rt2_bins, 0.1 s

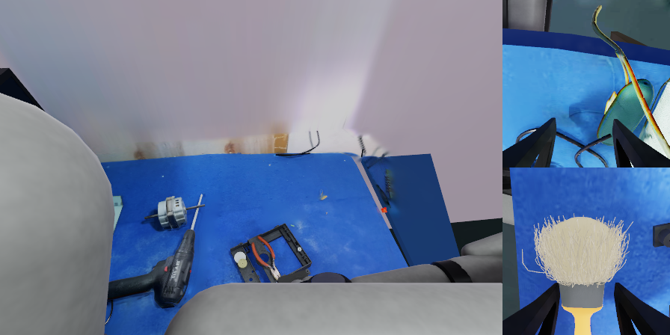R 211 -39 14, -2 0 -100, 96 27 -1, 46. L 142 443 31, 0 0 -100, -22 98 0, 47. Base. Camera 62 61 643, 69 0 -73, 0 -100 0

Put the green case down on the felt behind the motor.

0 130 128 129 128 127 128 121 128 128 128 128 128 128 124 128 128 128
